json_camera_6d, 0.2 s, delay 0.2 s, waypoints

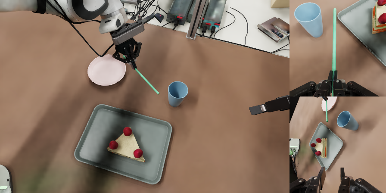R 317 38 523, -70 31 64, 68 1 73, 32. L -46 -127 772, 31 77 55, -81 52 -27, 4. Camera 754, 0 -47 -88
{"right": {"position": [0.317, 0.038, 0.523], "rotation": [-0.220, -0.950, 0.222, 0.682, 0.013, 0.731], "gripper": 0.032}, "left": {"position": [-0.046, -0.127, 0.772], "rotation": [0.497, 0.363, -0.788, -0.810, 0.520, -0.272], "gripper": 0.004}}

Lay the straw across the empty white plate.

{"right": {"position": [0.317, 0.037, 0.527], "rotation": [-0.225, -0.948, 0.225, 0.681, 0.012, 0.732], "gripper": 0.032}, "left": {"position": [-0.162, -0.171, 0.841], "rotation": [0.492, 0.383, -0.782, -0.817, 0.514, -0.262], "gripper": 0.000}}
